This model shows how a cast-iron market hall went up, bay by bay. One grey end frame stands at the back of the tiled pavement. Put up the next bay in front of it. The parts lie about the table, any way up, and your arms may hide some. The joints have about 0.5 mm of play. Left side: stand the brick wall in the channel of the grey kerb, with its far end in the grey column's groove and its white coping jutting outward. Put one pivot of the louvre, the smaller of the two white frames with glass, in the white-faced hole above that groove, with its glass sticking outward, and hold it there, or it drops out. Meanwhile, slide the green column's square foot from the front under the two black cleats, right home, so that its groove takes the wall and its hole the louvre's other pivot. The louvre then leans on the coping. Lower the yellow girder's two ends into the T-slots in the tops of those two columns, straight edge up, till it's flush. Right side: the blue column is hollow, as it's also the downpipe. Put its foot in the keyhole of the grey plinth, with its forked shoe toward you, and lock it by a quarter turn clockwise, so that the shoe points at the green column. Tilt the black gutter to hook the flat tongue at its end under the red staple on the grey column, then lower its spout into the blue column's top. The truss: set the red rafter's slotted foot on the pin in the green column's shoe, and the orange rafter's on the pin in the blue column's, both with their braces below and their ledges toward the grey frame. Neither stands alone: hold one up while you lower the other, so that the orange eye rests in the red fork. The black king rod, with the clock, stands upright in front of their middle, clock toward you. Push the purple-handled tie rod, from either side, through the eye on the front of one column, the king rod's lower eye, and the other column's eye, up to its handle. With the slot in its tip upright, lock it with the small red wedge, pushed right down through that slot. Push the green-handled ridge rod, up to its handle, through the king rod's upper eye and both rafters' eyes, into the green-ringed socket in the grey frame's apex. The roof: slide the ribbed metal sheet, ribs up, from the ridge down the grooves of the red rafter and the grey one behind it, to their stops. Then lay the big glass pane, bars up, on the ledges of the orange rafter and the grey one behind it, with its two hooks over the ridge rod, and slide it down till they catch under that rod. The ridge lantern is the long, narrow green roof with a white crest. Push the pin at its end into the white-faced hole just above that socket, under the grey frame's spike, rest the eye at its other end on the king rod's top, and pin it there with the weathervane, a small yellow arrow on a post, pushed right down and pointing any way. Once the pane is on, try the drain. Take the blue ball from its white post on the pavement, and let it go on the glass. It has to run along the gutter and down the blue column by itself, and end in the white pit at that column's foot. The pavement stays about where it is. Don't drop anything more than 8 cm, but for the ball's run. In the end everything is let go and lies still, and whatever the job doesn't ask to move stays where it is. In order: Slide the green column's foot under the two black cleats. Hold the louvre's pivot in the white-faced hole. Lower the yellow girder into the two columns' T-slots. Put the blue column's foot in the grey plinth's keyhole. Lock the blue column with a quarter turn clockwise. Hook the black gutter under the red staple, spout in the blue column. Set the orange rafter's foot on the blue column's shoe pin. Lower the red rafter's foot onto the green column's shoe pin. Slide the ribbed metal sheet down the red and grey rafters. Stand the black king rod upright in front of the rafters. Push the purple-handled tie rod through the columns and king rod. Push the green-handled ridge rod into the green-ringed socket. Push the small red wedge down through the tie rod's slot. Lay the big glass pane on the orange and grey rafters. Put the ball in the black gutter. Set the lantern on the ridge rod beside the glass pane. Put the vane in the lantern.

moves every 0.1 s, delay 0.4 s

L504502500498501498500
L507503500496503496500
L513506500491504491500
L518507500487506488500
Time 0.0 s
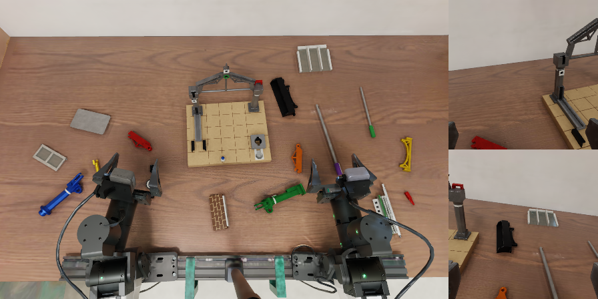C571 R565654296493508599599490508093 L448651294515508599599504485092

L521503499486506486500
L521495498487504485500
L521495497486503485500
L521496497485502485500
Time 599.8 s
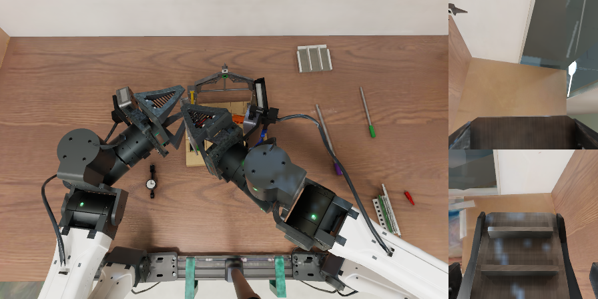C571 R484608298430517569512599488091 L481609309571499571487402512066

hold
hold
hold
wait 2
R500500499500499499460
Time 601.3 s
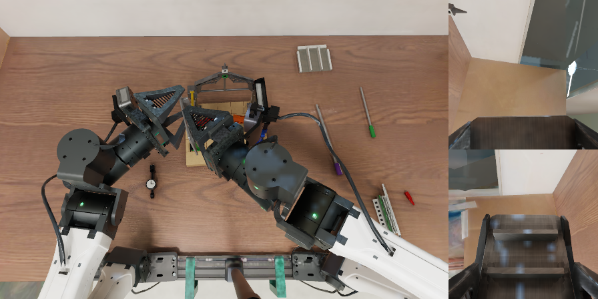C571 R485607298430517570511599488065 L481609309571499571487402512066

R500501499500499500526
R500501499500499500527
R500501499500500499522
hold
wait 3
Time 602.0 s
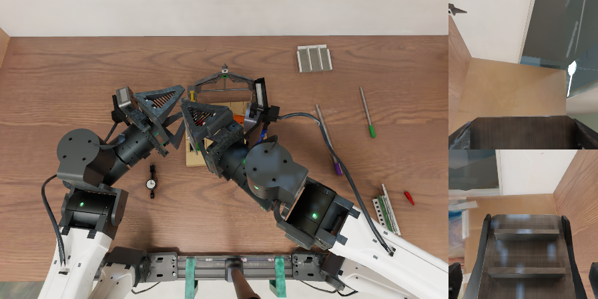C571 R485607298430516570511599488091 L481609309571499571487402512066

hold
hold
hold
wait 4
R503499502
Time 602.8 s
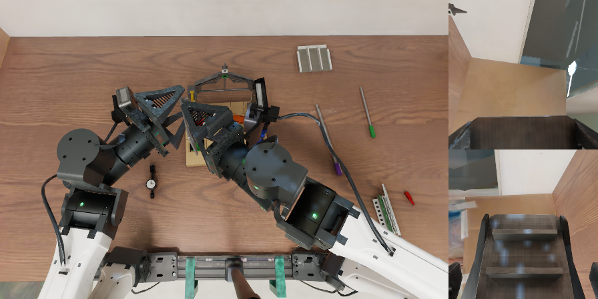C571 R485607298430517570512599487091 L481609309571499571487402512066

R505499504
R505498503
R505498502
R503497501
R503497500
R503497500
R503497500
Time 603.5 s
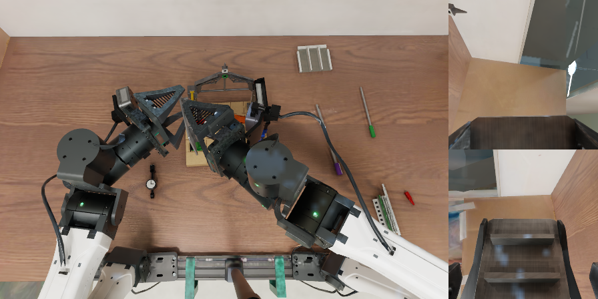C571 R485608299431518570513598487091 L481609309571499571487402512066

R503497500
R503497500
R503497500
R502498500
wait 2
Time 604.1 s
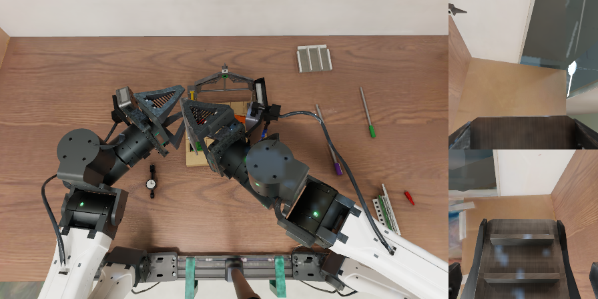C571 R486608299430518570512598487091 L481609309571499571487402512066

hold
R500501500500500500460
R500501500500500500460
R500501500500500500460
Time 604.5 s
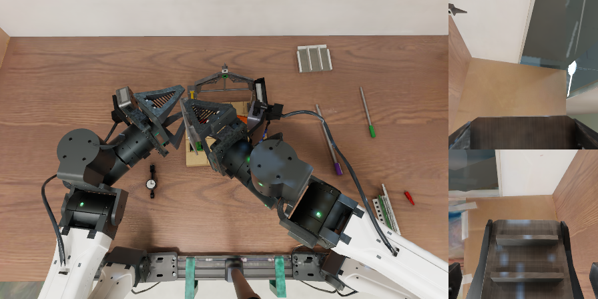C571 R486607299430517570512599488091 L481609309571499571487402512066

R500501500500500500460
R500500500500500500460
R500500501500500500460
R500500500500500500460
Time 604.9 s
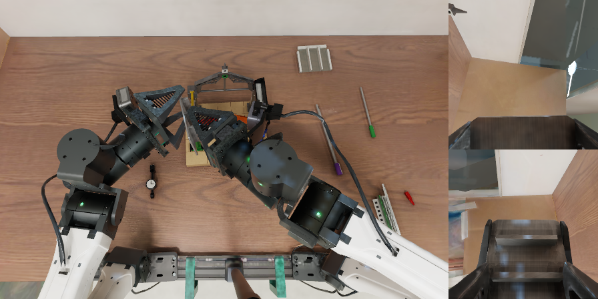C571 R486607299430517570512598488050 L481609309571499571487402512066

hold
hold
hold
hold
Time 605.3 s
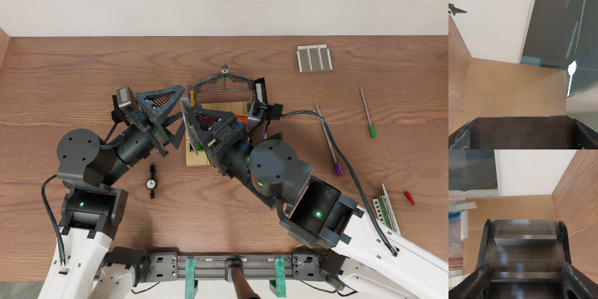C571 R486607299430517570512598488050 L481609309571499571487402512066

L500500500500500500525
L500500500500500500525
L500500500500500500521
hold
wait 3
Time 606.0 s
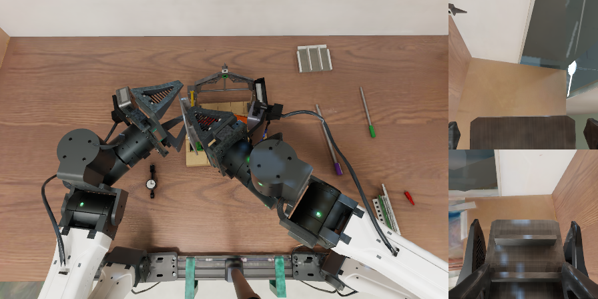C571 R486607299430517570512598488050 L481609309571499571487402512090

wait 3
L495500496
L490500492
L485500488
L486503485
L489507485
L492511487497503501500
L494512490496503501500
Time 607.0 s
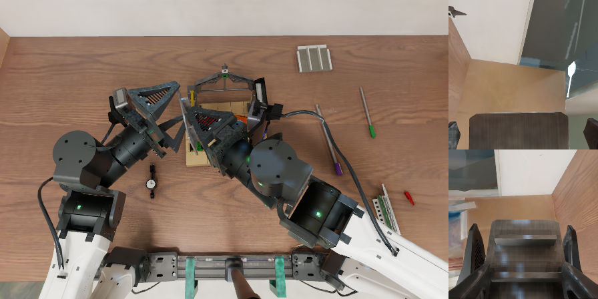C571 R486607299430517570512598488050 L478608308569498572486402511090

L497511493497502501500
L497510493
L496510493
L494511493
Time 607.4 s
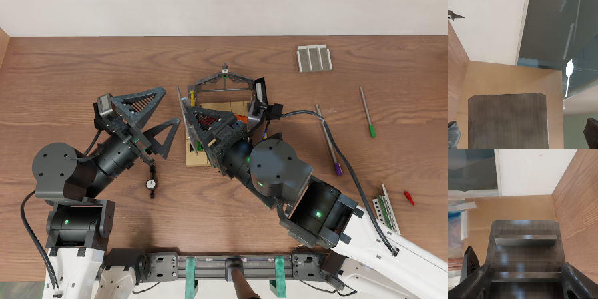C571 R486607299430517570512598488050 L475607304569498572487401510090

L495511493497502500500
L497511496497502500500
L499511497497502500500
L500512499497502500500
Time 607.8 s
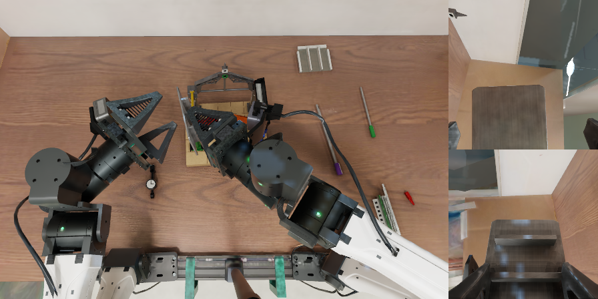C571 R486607299430517570512598488050 L473606302569498572487401510090

L499512499497501500500
L499511500497501500500
L499511500
L499511500
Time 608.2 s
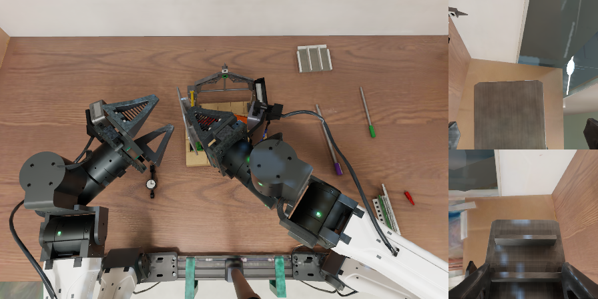C571 R486607299430517570512598488050 L473606301570498572487401510090

L499511500
L499511500
L499511500
L500509500
L500505500
L500502500
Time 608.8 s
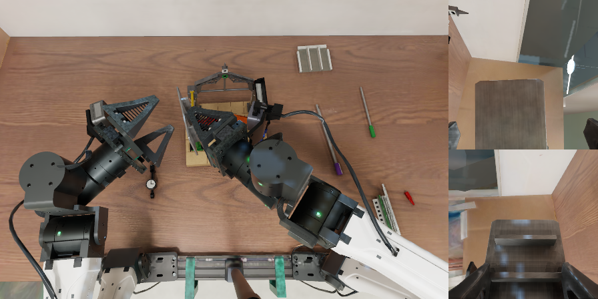C571 R486607299430517570512598488050 L473607300570499571487401511090

hold
hold
hold
hold
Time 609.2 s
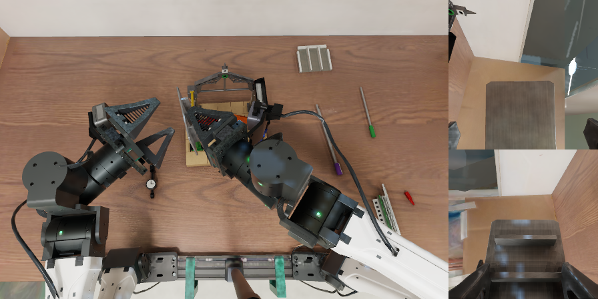C571 R486607299430517570512598488050 L472609300570500571487402512090

hold
R501502502501500496490 L497504503500498502500
R502503504501500493490 L493506506501496505500
R504505509503500487490 L487510511503492511500
R505502512506500482490 L481511515505489517500
R505504514507500478490 L477510516507488521500
R504506515508500476490 L474506518509487524500
R505506516508500476490 L473502517510488526500
R506506517508500476490 L473500516510489528500
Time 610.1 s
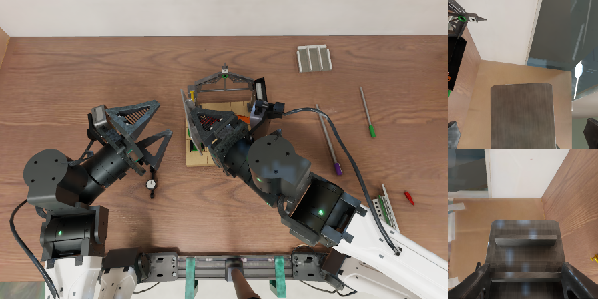C571 R488610301434526570524596487050 L470614301568507573494401514090

R508506518509501475490 L472501514509490529500
R508506519509501475490 L471502513508491530500
R509507519509502474490 L471502510507493530500
R510507520509502474490 L471502509506494530500
